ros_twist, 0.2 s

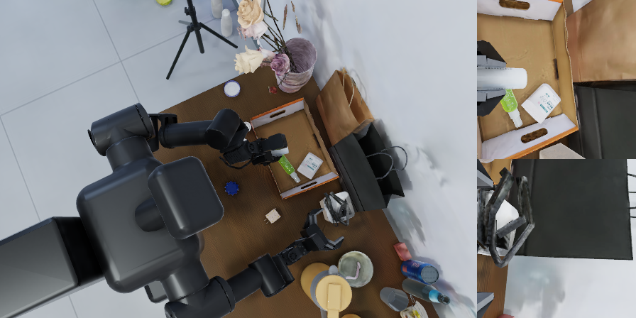R 456 -232 163, 95 14 -26, 14 -99 0, 107. L 383 71 156, 60 -13 -79, -21 -98 0, 28. Camera 183 -98 1488, 5 15 -99, 90 -43 -2

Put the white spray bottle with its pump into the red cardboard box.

right_twist: {linear: {x: 0.000, y: 0.000, z: 0.000}, angular: {x: 0.00, y: 0.00, z: 0.00}}
right_gripper: {position: 0.106}
left_twist: {linear: {x: 0.133, y: -0.016, z: -0.036}, angular: {x: -0.02, y: 0.01, z: 0.00}}
left_gripper: {position: 0.000}
